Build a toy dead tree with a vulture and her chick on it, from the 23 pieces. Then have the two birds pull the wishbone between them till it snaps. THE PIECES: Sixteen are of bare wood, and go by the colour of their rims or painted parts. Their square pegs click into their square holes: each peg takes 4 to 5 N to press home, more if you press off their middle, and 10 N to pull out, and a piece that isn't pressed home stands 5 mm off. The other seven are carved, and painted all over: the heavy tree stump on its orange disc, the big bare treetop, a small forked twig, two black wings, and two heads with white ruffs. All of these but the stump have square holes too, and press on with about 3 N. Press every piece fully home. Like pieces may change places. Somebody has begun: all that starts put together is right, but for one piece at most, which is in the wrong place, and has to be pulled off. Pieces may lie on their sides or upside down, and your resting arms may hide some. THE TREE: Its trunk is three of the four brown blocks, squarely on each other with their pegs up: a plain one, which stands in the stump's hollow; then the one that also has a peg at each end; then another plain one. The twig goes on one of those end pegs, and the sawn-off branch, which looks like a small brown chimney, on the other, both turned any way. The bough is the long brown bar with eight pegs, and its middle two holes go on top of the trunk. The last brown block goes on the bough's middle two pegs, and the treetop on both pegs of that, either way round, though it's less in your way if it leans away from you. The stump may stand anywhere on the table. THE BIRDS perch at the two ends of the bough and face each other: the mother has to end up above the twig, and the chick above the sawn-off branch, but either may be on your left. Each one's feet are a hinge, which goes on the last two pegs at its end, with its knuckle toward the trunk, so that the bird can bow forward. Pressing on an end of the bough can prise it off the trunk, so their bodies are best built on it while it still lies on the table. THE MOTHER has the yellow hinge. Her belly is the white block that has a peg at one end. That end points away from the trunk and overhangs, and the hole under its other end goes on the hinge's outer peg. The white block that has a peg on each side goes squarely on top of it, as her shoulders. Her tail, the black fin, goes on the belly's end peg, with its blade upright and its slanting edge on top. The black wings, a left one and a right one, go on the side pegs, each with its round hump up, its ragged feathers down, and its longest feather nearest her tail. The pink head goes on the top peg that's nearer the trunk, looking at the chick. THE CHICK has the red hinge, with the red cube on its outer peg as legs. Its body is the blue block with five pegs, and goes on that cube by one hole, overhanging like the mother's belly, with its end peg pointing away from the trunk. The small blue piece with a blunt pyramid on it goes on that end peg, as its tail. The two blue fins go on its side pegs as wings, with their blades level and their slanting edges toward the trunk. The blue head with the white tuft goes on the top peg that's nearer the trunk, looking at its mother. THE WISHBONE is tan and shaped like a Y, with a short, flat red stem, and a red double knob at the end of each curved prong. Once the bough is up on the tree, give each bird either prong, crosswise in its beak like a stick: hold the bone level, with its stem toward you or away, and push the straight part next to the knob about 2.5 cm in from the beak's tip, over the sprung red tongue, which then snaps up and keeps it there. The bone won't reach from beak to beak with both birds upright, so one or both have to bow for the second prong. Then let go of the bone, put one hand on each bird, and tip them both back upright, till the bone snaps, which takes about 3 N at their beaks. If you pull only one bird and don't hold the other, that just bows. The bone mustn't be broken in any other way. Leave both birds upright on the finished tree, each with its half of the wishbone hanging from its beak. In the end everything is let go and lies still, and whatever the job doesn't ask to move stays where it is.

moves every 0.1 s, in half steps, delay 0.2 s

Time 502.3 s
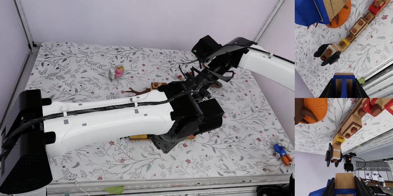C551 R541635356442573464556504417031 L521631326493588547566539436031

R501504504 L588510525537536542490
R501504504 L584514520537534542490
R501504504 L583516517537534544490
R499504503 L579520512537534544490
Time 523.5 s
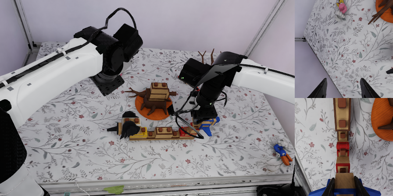C551 R560648350503600502490499600031 L477624364481584550567549444053

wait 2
R502506499
R501508497
R501510497
R501510497498502501490
R499510498
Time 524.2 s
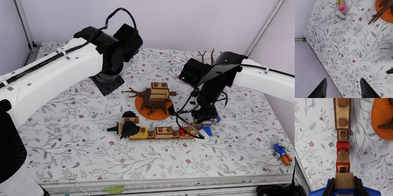C551 R561648350504600502490499600031 L477624364481584550567549444053

R496510499
R494506500
R492502501
R492502501
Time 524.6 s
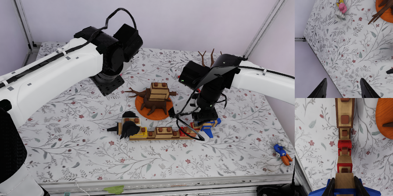C551 R562650349506600501490500600031 L477624364481584550567549444053

R494502500
R494500500
R494500500
R494500500
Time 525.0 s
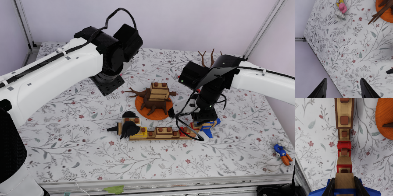C551 R562651349505600501490500600031 L477624364481584550567549444053

R494500500
R494500500
R496500501
R498502501
hold
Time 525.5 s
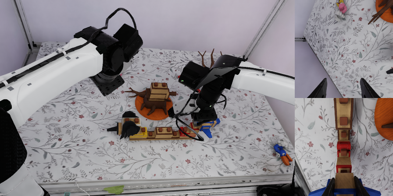C551 R561651350504600502490499600031 L477624364481584550567549444053

hold
hold
R500504500
R500504500
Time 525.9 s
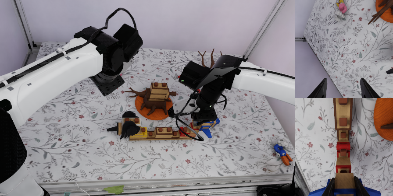C551 R561651350504600502490498600031 L477624364481584550567549444053

R500506500
R499508498
R500508500
R502508499
R501508497
R501508497
R501508497
R501508497
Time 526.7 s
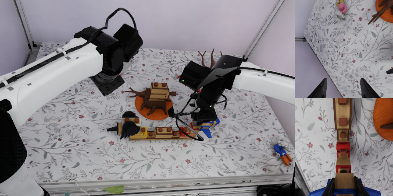C551 R561651350503600502491498600031 L477624364481584550567549444053

R501508497
R501508497
R501508497
R501508497
R501508497
R501508497
R501508497
R500498500
R498488501499502496490
R499480503
R499470504
R499468504
R499468504
R495476504
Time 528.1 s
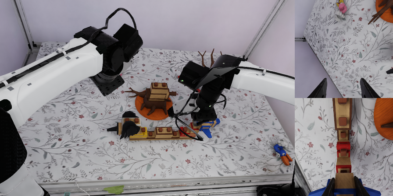C551 R561651350505600501492499600031 L477624364481584550567549444053

R494486502
R492488501
R490490502
R490490502
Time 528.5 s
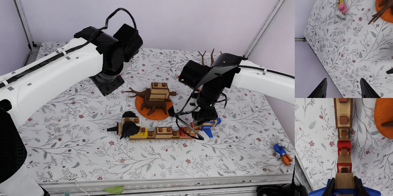C551 R562650349506600501492500600031 L477624364481584550567549444053

R490492502
R492492503
R492492503
R492492503
R492492503
R492492503
R493492505
R493492505
R496492506
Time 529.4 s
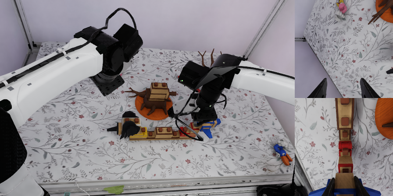C551 R561650349506600501492500600031 L477624364481584550567549444053

R497494503
R501496502
hold
hold
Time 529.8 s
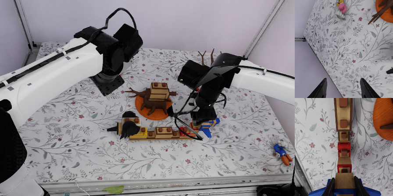C551 R560649349504600502492499600031 L477624364481584550567549444053

R503500501
R503504501
R504506499
R504508499
R504510499
R504510501
R504510501
R506512498
R506512498
R506512498
R506510498
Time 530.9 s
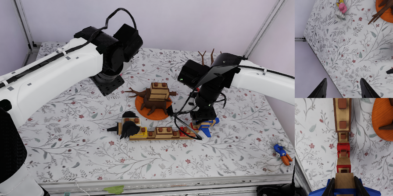C551 R560649349504600502492498600031 L477624364481584550567549444053

R504504499
hold
R502500499
hold
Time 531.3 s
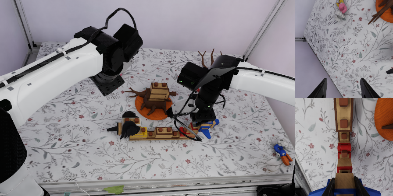C551 R560651349505600501492499600031 L477624364481584550567549444053

hold
R502502499
hold
hold
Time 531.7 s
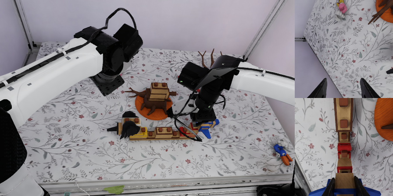C551 R560651349504600502492499600031 L477624364481584550567549444053

R502504499
R500506500
R500508500
R500508500
R502508499
R502508499
R502508499
R500508500
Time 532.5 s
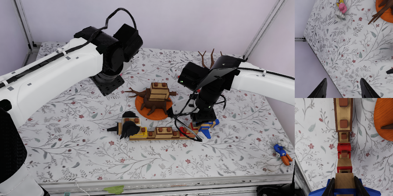C551 R560651349504600502492498600031 L477624364481584550567549444053

R500508500
R502508499
R502508499
R502508499
R502508499
R502508499
R502508499
R502508499
R502508499 L509488501
R502508499 L517476500503498497500
R502506499 L531454497507496495500
R502508499 L541440489509494495500
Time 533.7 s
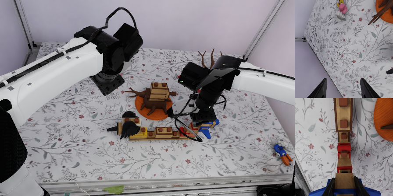C551 R560651349504600502492498600031 L478623365481584551567549444053

R502508499 L558424477514490491500
R502508499 L567418467517484487500
R502506499 L569442456519482482500
R502506499 L566466453519478482500
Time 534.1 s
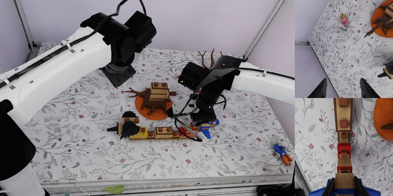C551 R560651349504600502492498600031 L487612365486581557571548449053

R498496501 L550492456515478484500
R498492501 L551500458518478480500
R498492501 L556504460521478475500
R498494501 L551508464521480477500
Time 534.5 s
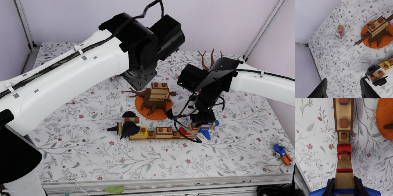C551 R561653349505600502492499600031 L500606358491577564579545457053

R498494501 L554514461522482473500
R498494501 L553514459524480468500
R498494501 L546510462522482468500
R498494501 L547510459525484463500
